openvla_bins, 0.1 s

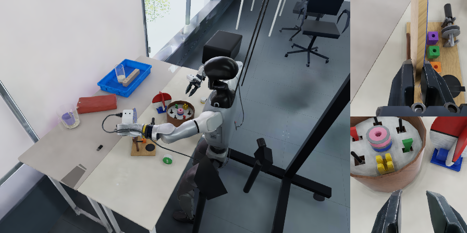R 82 -138 1342, -57 81 14, -63 -54 56, 26. L -218 55 1115, -2 1 100, 100 1 2, 6. Camera 966, 1 -71 -70

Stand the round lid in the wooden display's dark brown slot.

128 128 128 128 128 128 80 128 130 129 128 128 128 0
